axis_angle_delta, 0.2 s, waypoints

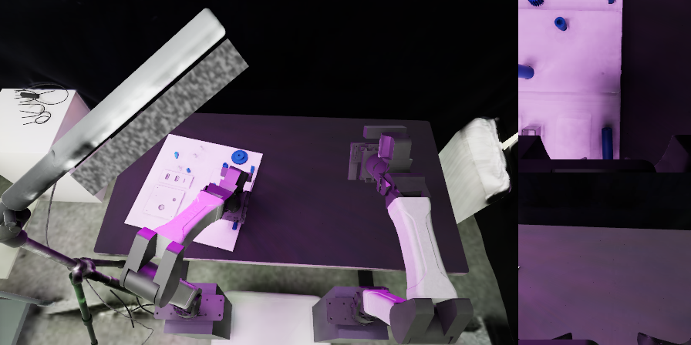R 343 -244 239, 75 2 -66, 2 -100 0, 73. L 259 135 54, 33 -8 -94, -21 -98 1, 42. Camera -105 27 998, 50 3 -87, 3 -100 -2

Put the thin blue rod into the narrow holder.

right position: 0.0 0.0 0.0; rotation: -0.04 1.00 -0.06 0.1
left position: -0.2 -0.1 -0.5; rotation: 0.66 0.60 0.45 0.7; gripper: 4.3
